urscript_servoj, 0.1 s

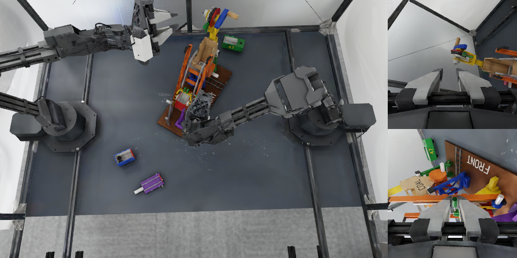R joints 12 34 -6 -49 93 -129, 56 -32 122, 81 -19 -56, -49 32 -81, 9. L joints 23 -18 26 74 4 -9, 187 41 373, 40 -90 -19, -47 -3 -88, 25. Camera -319 -13 968, 30 1 -95, -2 -100 -1
servoj([0.2057, 0.5986, -0.1043, -0.8536, 1.6273, -2.2592]) # right
rq_move(218) # right
servoj([0.3953, -0.3071, 0.4612, 1.2963, 0.0618, -0.1548]) # left
rq_move(152) # left

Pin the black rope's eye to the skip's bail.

rq_move(255) # right
servoj([0.4678, -0.2395, 0.4384, 1.4317, -0.1284, -0.1349]) # left
rq_move(154) # left
